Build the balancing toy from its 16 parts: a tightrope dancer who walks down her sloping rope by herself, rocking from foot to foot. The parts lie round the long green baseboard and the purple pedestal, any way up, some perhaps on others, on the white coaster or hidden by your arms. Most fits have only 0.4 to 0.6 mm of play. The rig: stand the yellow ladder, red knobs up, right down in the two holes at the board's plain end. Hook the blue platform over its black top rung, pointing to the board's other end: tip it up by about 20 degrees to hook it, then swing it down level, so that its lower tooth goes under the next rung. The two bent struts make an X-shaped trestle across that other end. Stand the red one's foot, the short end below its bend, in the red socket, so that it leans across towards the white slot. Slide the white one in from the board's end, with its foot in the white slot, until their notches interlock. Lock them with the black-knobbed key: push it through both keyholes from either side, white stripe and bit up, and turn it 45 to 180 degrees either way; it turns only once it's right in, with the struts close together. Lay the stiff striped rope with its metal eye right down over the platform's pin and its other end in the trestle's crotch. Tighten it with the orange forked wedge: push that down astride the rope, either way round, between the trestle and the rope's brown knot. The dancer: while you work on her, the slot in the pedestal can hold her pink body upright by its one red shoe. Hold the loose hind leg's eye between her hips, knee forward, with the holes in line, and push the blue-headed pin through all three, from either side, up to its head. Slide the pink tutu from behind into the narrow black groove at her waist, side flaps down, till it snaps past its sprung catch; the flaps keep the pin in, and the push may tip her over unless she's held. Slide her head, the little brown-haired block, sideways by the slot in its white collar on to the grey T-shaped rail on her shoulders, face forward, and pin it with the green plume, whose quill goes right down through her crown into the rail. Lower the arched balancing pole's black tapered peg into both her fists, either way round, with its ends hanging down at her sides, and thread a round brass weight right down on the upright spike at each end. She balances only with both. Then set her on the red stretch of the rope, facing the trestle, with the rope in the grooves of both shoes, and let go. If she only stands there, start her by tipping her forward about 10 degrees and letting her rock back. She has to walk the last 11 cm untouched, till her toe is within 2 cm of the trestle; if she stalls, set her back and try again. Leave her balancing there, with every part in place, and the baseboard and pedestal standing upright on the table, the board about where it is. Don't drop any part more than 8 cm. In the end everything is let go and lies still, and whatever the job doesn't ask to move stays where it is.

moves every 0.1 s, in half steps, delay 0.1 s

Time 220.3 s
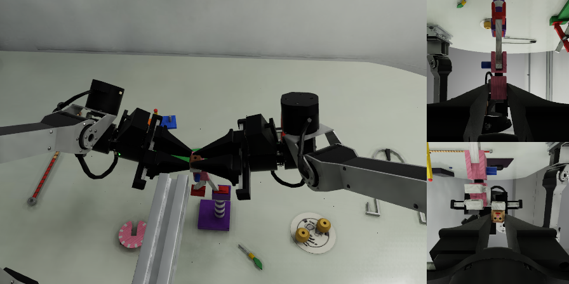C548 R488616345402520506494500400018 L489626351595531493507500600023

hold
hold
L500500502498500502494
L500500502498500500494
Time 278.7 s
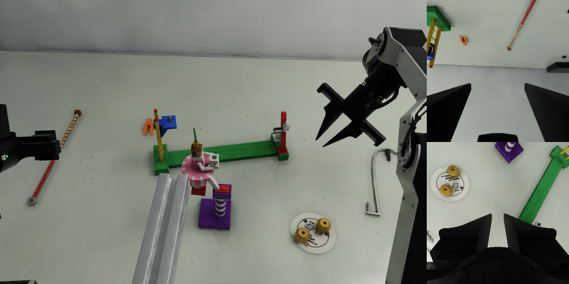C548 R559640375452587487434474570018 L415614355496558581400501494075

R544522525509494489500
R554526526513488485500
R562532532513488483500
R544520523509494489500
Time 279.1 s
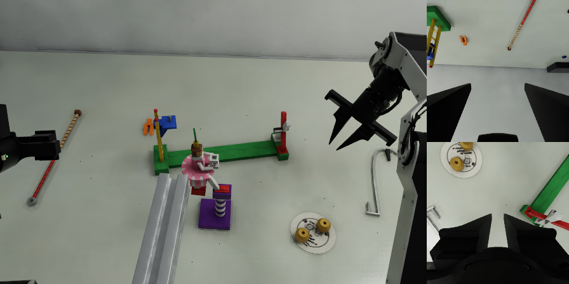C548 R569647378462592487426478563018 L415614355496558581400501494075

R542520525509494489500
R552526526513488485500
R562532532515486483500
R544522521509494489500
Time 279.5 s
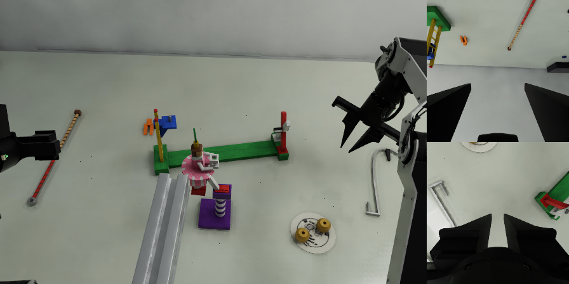C548 R578654382473596489418483555018 L415614355496558581400501494075

R544520523509494489500
R554526526513488485500
R562532532515488483500
R544522521509494489500
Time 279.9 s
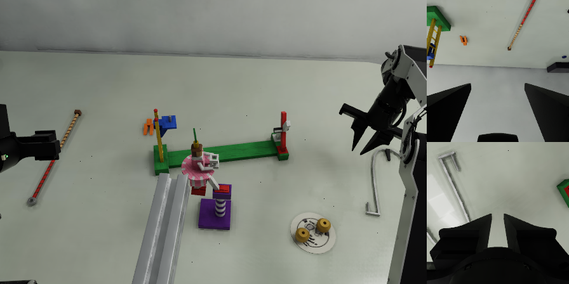C548 R588660385483598493413489548018 L415614355496558581400501494075

R540518519507494489500
R542516523509492487500
R540516525511492489500
R534514520509494491500
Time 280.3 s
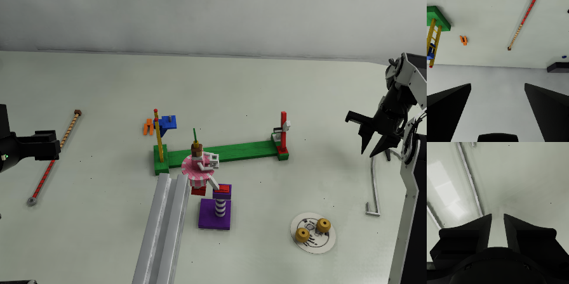C548 R595665388491599495409494542018 L415614355496558581400501494075

R525506514508496493500
R519502513506498496500
R517502513506498496500
R517502513506496496500
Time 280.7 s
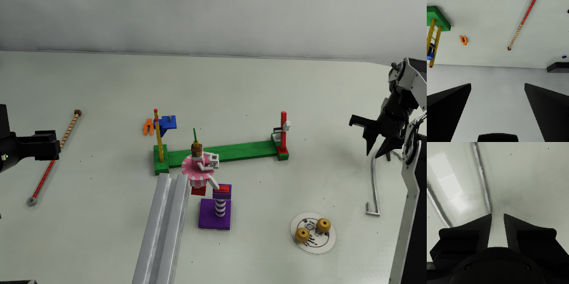C548 R599668389496600496408498539018 L415614355496558581400501494075

R517498513508498495500
R515498513508498497500
R515498511506498498500
R515498511506498496500
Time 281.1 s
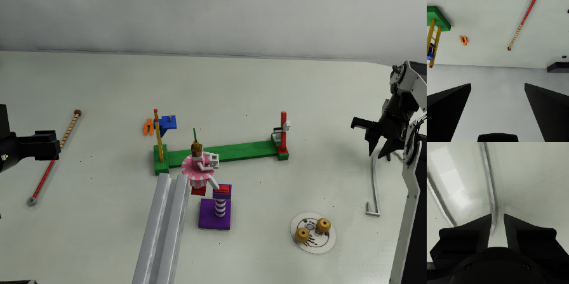C548 R602669390498600498407499537018 L415614355496558581400501494075

R511496511506500498500
R505492510
R503490508
R501490508
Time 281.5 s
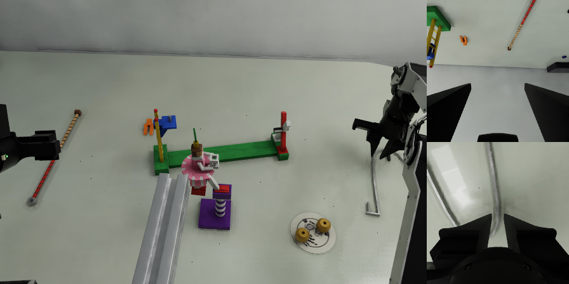C548 R603670391500600498407500537018 L415614355496558581400501494075

R501490508
R501490508
R500492506
R502494504
R500496504
R500496502
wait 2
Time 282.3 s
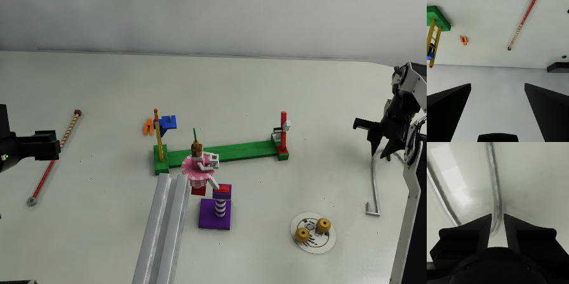C548 R603670391500600499407500537018 L415614355496558581400501494075

hold
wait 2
R496510502
R494518504
R494516500
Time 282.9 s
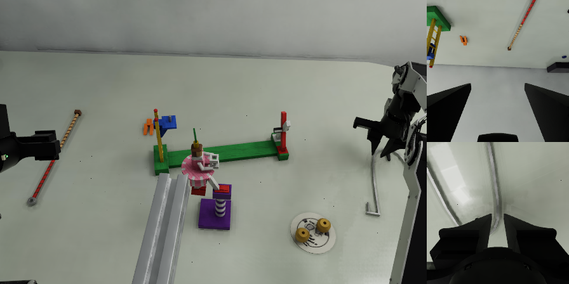C548 R604670392500600501407500537018 L415614355496558581400501494075

R494520498
R496522496
R496524496
R496520496
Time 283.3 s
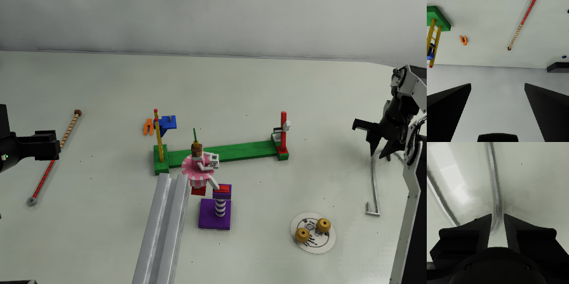C548 R604672392500600501407500537018 L415614355496558581400501494075

R496520496
R496520496
R496518496
R496512496498498502482
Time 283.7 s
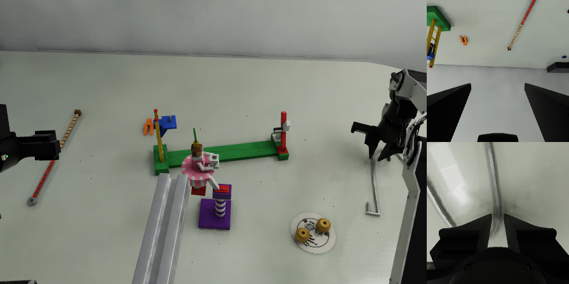C548 R604675392500600501407500537018 L415614355496558581400501494075

R496508496498498502482
R496506496498498500494
R496506498
R498504498
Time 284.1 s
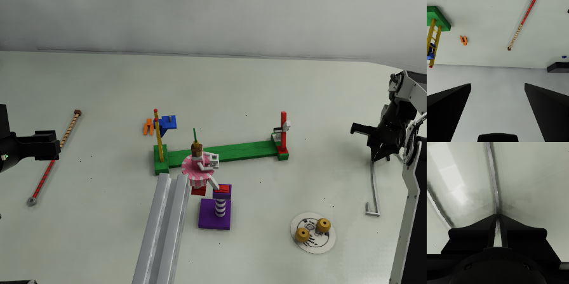C548 R604675392500600501407500537004 L415614355496558581400501494075

R498504498
R498504498
R498504498
R498504498
R498504498
R498504498
R498504498
R498504498
R498504498
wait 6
R500488500
R500474500
R494458498504500502497
R492442501510498503497
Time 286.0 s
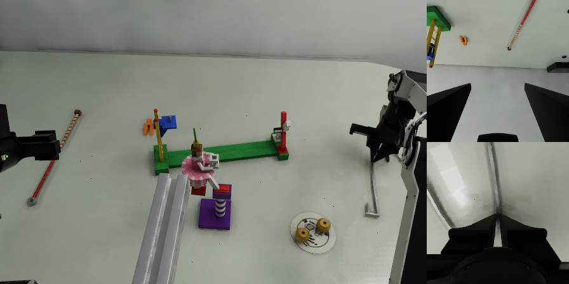C548 R602675391499600498407499536004 L415614355496558581400501494075

R482426499518494505497
R474416500525492506497
R459412491531490508497
R449414482533488512497
